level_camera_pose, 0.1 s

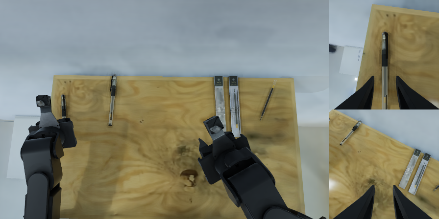R 89 664 89, -30 76 57, 88 -1 48, 29. L -281 800 150, -7 86 51, 99 0 13, 35. Camera 826, -1 97 23, 100 1 0
R522666272470576557588499548029 L430700287493586551599500513035

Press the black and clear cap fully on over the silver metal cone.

R522666272470577557588499548030 L430689284493580560599499512036
